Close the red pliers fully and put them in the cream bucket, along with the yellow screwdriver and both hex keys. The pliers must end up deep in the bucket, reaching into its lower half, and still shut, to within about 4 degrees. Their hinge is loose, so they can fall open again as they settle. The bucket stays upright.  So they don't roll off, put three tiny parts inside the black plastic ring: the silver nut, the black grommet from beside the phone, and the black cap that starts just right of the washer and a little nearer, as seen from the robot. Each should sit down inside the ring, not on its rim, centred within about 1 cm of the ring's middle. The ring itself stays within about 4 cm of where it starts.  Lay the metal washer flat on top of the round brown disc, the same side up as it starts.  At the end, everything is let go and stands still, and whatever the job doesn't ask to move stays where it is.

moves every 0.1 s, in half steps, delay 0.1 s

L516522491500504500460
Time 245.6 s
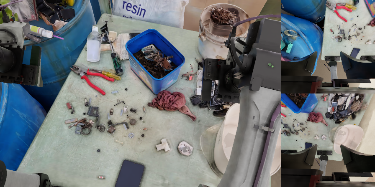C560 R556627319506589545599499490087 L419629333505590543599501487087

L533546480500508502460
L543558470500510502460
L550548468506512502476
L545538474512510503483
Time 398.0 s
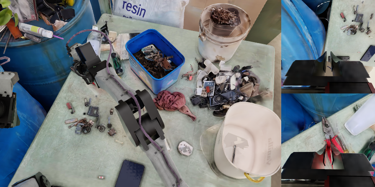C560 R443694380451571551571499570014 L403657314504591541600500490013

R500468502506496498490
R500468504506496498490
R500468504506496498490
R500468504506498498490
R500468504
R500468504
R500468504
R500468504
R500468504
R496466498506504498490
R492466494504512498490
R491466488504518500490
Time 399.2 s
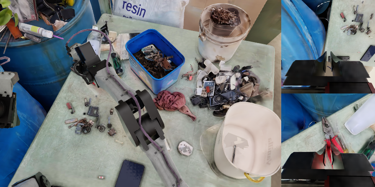C560 R443694380453571552572497569014 L403657314504591541600500490013

R489466483504522500490
R489468481502524502490
R489464481500524504490
R491472484500518508490
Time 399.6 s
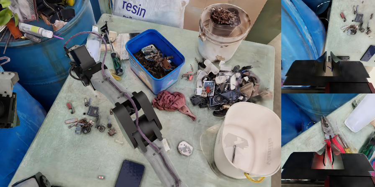C560 R442695379460572557579495561014 L403657314504591541600500490013

R493478484500510510490
R495478486500504510490
R495484488500502508490
R493490488500502508490
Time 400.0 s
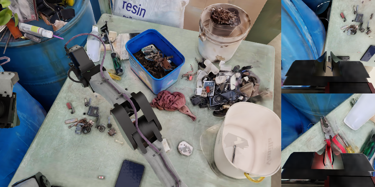C560 R442695378461571559581497558014 L403657314504591541600500490013

R493496488500500510490
R493500488498500510490
R492500490498500508490
R494500490496500508490
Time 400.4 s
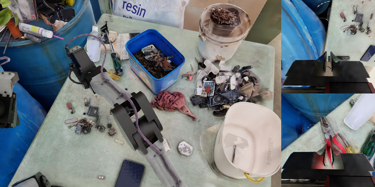C560 R442695378460570560581497558014 L403657314504591541600500490013

R494500490496500508490
R494500490496500508490
R494500490496502506490
R494500490496502506490
R494500490496500506490
R493500488496500508490
R493500488496500508490
R494500490496500508490
R494500490496500506490
R494500490496500506490
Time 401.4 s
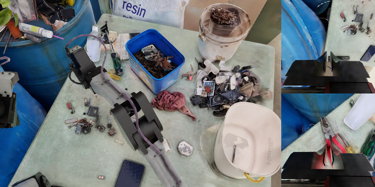C560 R442695378460569560581497558014 L403657314504591541600500490013

R494500490496500506490
R494484492498498500490
R496470494500494494490
R494458490503494488490
R491446488503494484490
R489444487507494484490
R486446491509496488490
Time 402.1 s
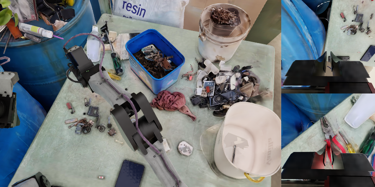C560 R442693375464574557580494559014 L403657314504591541600500490013

R490456494510498492490
R492456496512498497490
R492454500512498499490
R496454502510498500490
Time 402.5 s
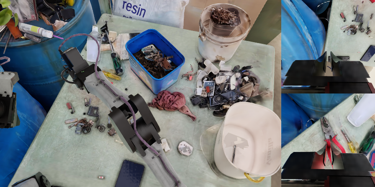C560 R442693373466575557580491560014 L403657314504591541600500490013

R498454504510498502490
R498454504510498502490
R498454504510498502490
R498452504510498502490
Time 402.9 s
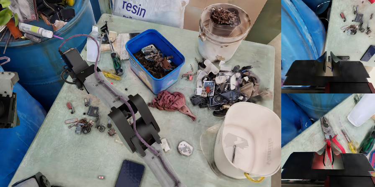C560 R442694373466575557580491560014 L403657314504591541600500490013

R496450504510498502490
R496450504510498502490
R498450504510498502490
R498450504510498502490
R496450504510498502490
R496448504510498502490
R498448504510498502490
R496448504510498502490
R496448504510498502490
R498448504510498502490
R500500500500500500490
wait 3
R500500502500498504490
R502506504501498514490
R502510504501496524490
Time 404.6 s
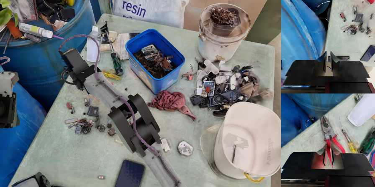C560 R442695373466575557580491560014 L403657314504591541600500490013

R498502500501494528490
R498500500497494522490
R498500500495496516490
R496500500495496512490
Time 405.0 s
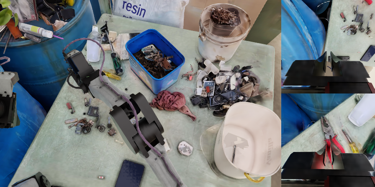C560 R442695373460570558579495561014 L403657314504591541600500490013

R496502498496496510490
R496500496496496510490
R496500496494496508490
R498500496494498508490
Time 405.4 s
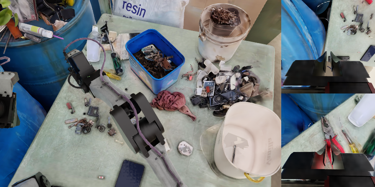C560 R442695374459570558579496561014 L403657314504591541600500490013

R498502496494498508490
R498502496494498508490
R496500496494496508490
R498500496494498508490
R498500496494498508490
R498500496494498508490
R496502496494498508490
R498500498498500504514
R500498500500502502514
R500498500500502500512
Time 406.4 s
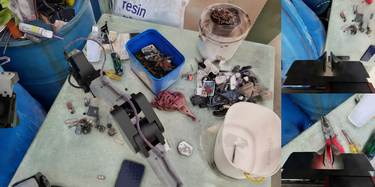C560 R442696373459570558579497561026 L403657314504591541600500490013

R500494502
R500494502
R500494502
R500494502
R500494502
R500494502
R500494502
R498494500
R498494502
R498494502
R500494502
R498494500
R500460500
R500428498
R508398504500496500510
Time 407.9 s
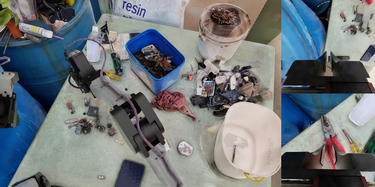C560 R442696373460572557580497560027 L403657314504591541600500490013

R509368512504494502510
R537390528504480498506
R564424537502470492500
R572454535500468490500
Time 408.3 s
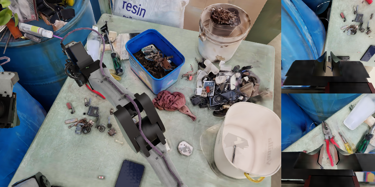C560 R445684377457572555576496564037 L403657314504591541600500490013

R571474533500464490500
R553494523500462490500
R537508516500460490500
R527520511498466490500
